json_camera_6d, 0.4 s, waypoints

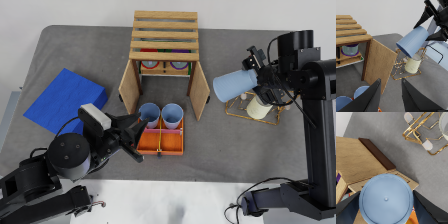R 234 -96 607, -16 -13 98, 53 83 20, 61. L -64 17 505, 67 -50 54, 74 47 -49, 25. Camera 855, 1 -40 -92
{"right": {"position": [0.234, -0.096, 0.607], "rotation": [0.836, -0.545, 0.059, 0.526, 0.827, 0.198], "gripper": 0.061}, "left": {"position": [-0.064, 0.017, 0.505], "rotation": [0.009, -0.728, -0.685, 0.740, 0.466, -0.485], "gripper": 0.025}}

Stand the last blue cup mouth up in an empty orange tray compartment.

{"right": {"position": [0.184, -0.088, 0.570], "rotation": [0.831, -0.460, 0.313, 0.363, 0.875, 0.321], "gripper": 0.035}, "left": {"position": [-0.062, 0.024, 0.515], "rotation": [-0.227, -0.598, -0.769, 0.600, 0.535, -0.594], "gripper": 0.025}}
